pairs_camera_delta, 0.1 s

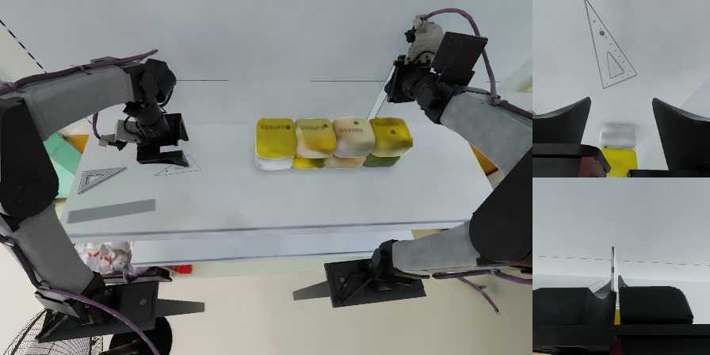R 318 -238 635, -8 -58 81, 99 -11 3, 2. L -226 -72 659, -4 46 88, -16 -88 45, 82. Camera 618, 5 -46 -88

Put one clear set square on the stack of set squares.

R: position x=+0 y=+3 z=+2 rotation rx=-0.1 ry=+0.2 rz=+0.0 grip=-2 | L: position x=+0 y=+2 z=+1 rotation rx=-0.2 ry=+0.0 rz=-0.1 grip=+1
